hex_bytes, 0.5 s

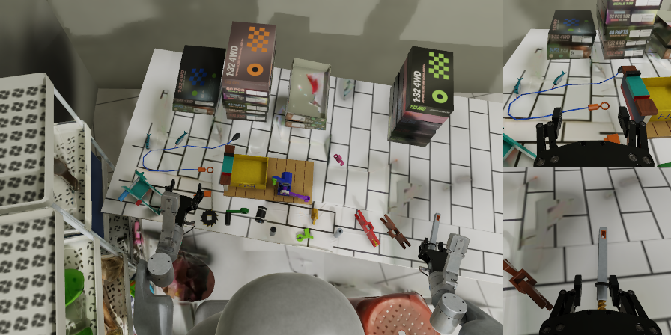R 541 1180 245, 25 59 77, 96 -4 -28, 33. L -168 1111 394, 14 27 95, 99 0 -15, 69. Camera 1236, 1 93 38, 100 -2 0

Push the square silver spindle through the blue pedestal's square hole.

79689F83C7B084F89E810800800800800800800000
